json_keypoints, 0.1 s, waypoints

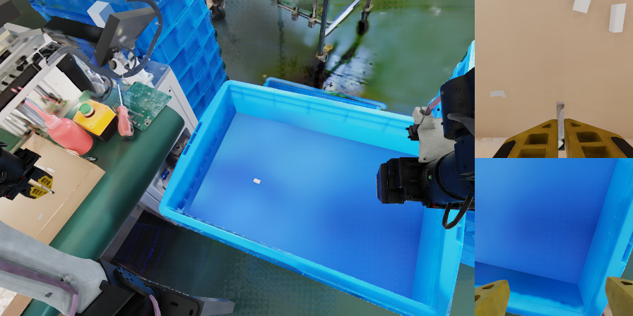R 303 -171 277, 24 4 -97, 20 -98 0, 69. L 142 542 234, -2 -4 -100, 99 -16 -2, 4. Camera 80 -20 744, 40 28 -87, 30 -94 -16
{"right": {"points": [274.0, -176.6, 393.2, 294.5, -127.4, 276.8, 312.0, -215.1, 277.2]}, "left": {"points": [145.3, 546.9, 353.7, 154.2, 540.6, 233.6, 130.8, 544.3, 234.0]}}

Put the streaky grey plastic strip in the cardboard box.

{"right": {"points": [274.3, -176.7, 393.2, 293.9, -126.9, 276.8, 311.6, -215.0, 276.8]}, "left": {"points": [144.0, 556.8, 340.8, 153.1, 554.4, 220.7, 133.4, 557.8, 220.8]}}
